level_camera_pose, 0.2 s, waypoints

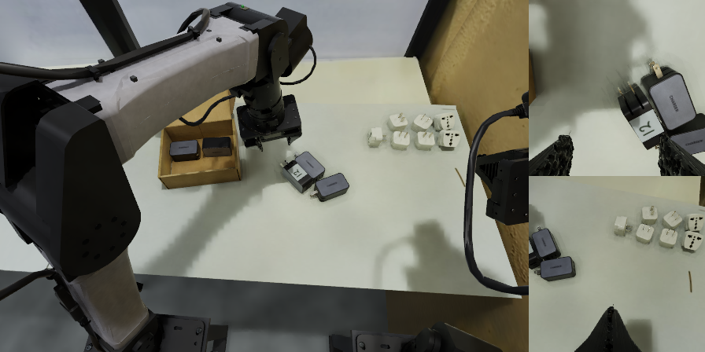R 257 316 177, -12 71 70, 99 1 15, 0. L -3 451 316, 10 99 9, 98 -11 15, 54. Camera 567, -4 88 47, 100 5 0
R564579294488571570599501515000 L499613329510599509598489515054

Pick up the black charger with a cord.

L508614325503600507595499470059
